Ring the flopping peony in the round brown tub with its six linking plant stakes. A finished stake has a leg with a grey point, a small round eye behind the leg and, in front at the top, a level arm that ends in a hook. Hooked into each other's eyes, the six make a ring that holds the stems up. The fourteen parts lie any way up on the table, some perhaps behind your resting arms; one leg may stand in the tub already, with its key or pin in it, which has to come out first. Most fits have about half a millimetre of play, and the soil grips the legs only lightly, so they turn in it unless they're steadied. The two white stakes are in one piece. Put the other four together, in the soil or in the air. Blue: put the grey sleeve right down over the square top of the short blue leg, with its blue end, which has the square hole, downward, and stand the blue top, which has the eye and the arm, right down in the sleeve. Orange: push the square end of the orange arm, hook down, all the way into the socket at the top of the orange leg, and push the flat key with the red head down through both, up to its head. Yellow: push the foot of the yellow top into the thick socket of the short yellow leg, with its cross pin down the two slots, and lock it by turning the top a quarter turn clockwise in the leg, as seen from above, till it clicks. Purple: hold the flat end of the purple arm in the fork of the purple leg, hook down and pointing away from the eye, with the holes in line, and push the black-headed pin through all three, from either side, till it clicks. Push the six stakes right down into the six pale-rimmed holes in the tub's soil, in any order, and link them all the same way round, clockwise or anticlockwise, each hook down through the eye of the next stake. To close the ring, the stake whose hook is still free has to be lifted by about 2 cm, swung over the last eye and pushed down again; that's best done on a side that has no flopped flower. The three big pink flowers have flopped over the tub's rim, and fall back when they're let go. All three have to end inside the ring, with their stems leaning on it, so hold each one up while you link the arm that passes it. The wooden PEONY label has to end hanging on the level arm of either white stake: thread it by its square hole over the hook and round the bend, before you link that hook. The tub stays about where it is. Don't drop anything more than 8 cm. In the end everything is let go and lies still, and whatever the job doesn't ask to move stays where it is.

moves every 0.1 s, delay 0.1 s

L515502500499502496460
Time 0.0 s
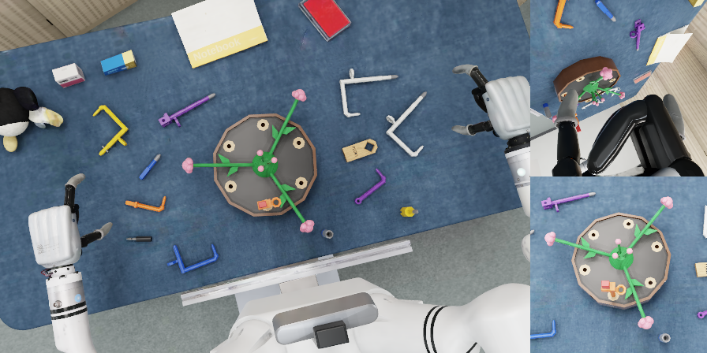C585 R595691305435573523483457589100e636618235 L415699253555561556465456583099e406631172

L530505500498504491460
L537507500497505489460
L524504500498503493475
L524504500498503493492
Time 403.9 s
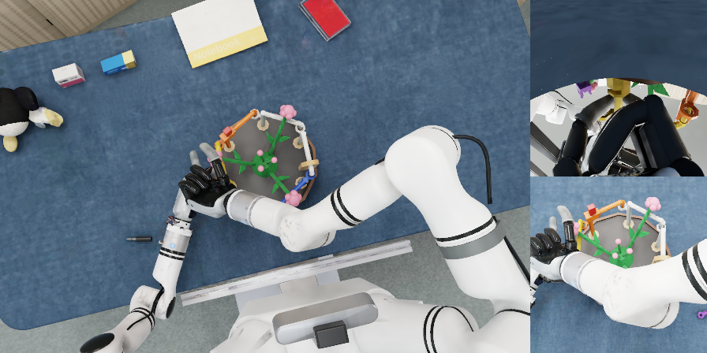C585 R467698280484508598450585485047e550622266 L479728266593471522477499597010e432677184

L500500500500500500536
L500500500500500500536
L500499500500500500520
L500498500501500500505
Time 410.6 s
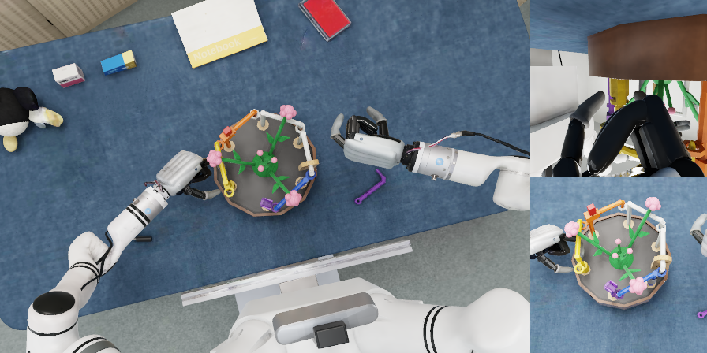C585 R546697299493566575404515478047e622620255 L474735267592526471530500595034e419657206

L505502499
L505501499
L506501499
L506502499
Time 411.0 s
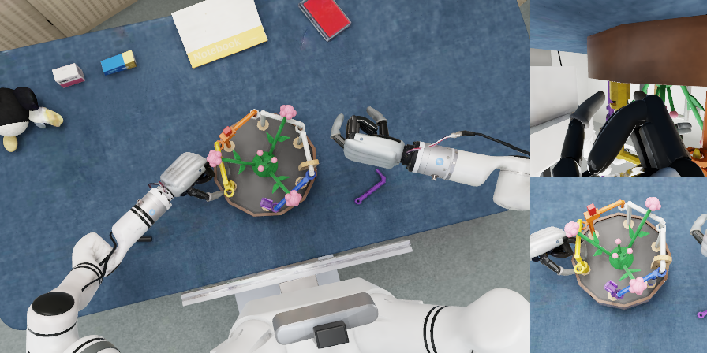C585 R546697299493566575404516478047e622620255 L476735266592526471530500595034e419657206

L505501499
L504501499
L504501500
L503501500
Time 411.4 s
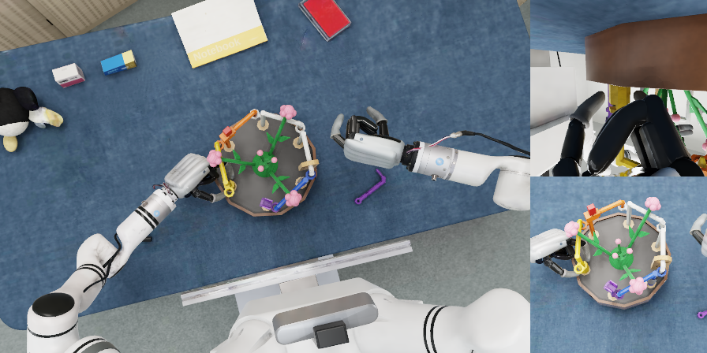C585 R546697299493566575404516478047e622620255 L478736265592526471530500595034e419658205

L503501500
hold
hold
hold
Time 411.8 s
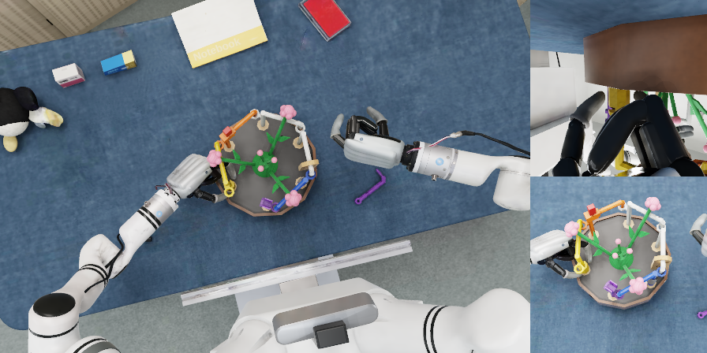C585 R546697299493566575404516478047e622620255 L479736265592526471530500595034e419658205

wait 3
L499500500500501500463
L499500500500501500463
L500500500500500501481
L500500500500500501481
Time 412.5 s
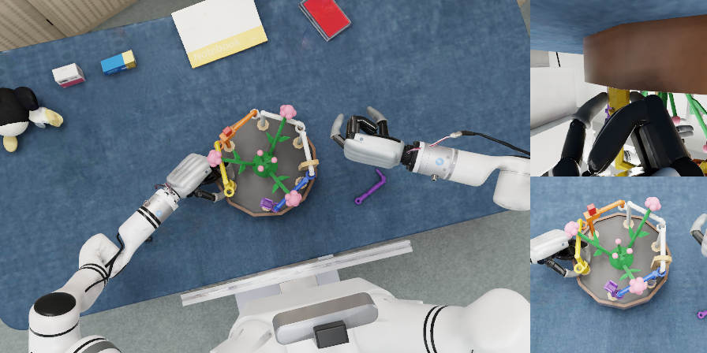C585 R546697299493566575404516478048e622620255 L479736265592526471530500595025e419658205

L499500500500500500481
hold
hold
hold
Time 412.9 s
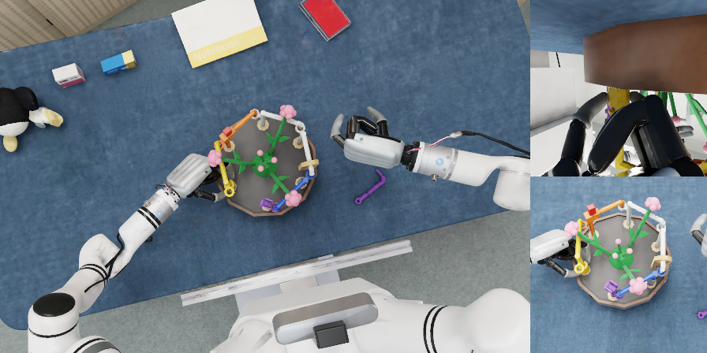C585 R546697299493566575404516478048e622620255 L479736265592526471530500595025e419658204

hold
L500500500500493500490
L500501500500486500490
L499500500499483499490
L499500500499483499490
L499500500499483499490
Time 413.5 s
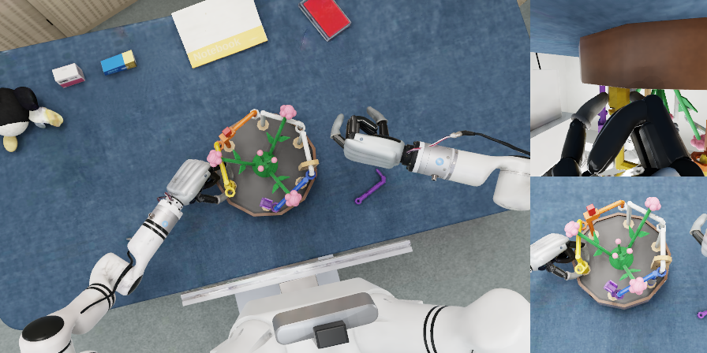C585 R546697299493566575404516478048e622620255 L479736265595527488513499599025e417660194

L500500500498482498490
L500500500498482498490
L500500500499482498490
L500500500499482498490
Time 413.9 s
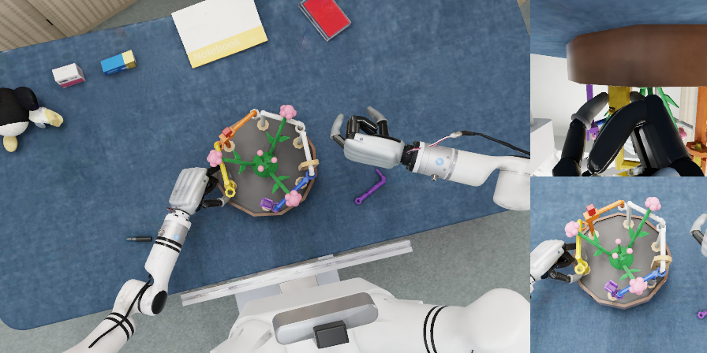C585 R546697299493566575404516478048e622620255 L479736265595528511489499599025e421667177

L500501500499483498490
L500500500499483497490
L500500500500482498490
L500500500500482498490
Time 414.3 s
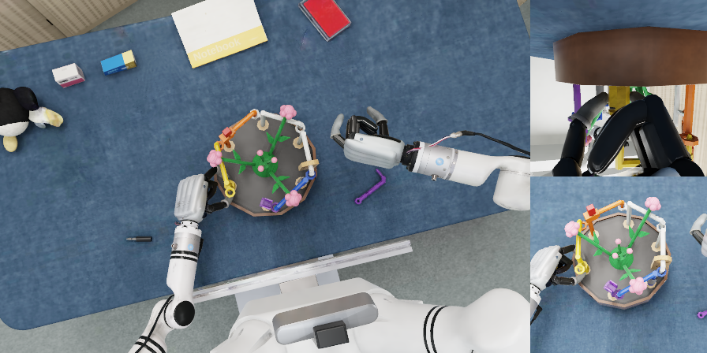C585 R546697299493566575404516478048e622620255 L479736265590528533466499594025e434675163

L500500500500483498490e531512488
L500500500500490498490e514506498
L500500500500496498490
hold
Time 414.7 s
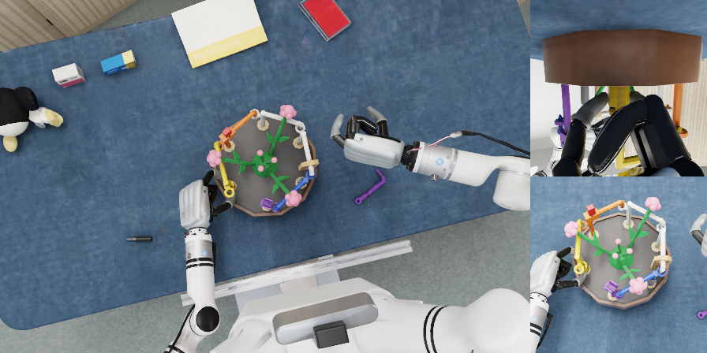C585 R546697299493566575404516478048e622620255 L479736265583526549450500586025e444679157

hold
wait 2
L501501500500500500524
L501501500500500500524
L501500500499500500515
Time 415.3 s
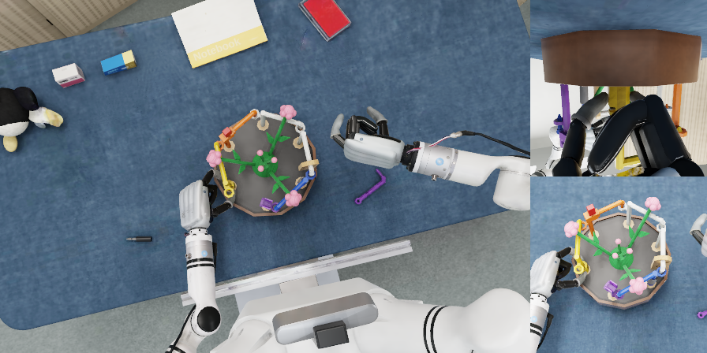C585 R546697299493566575404516478048e622620255 L479736265583526549449500586030e445679157

L500499500500500500505
hold
hold
hold
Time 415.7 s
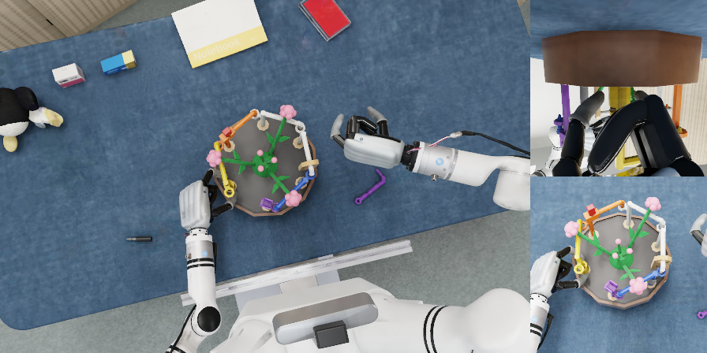C585 R546697299493566575404516478048e622620255 L479736265583526550449500586036e445679157

hold
hold
L500500500502505496500
L500500500504510491500
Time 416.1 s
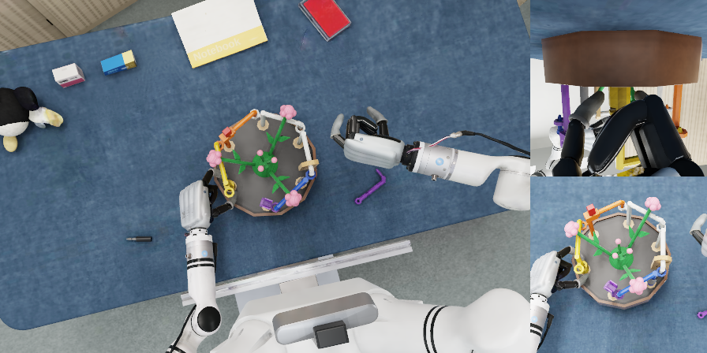C585 R546697299493566575404516478048e622620255 L479736265584523549450501586036e443679158

L498503500504513492500
L499501500504514492500
L499500500505514492500
L499501500506513493500
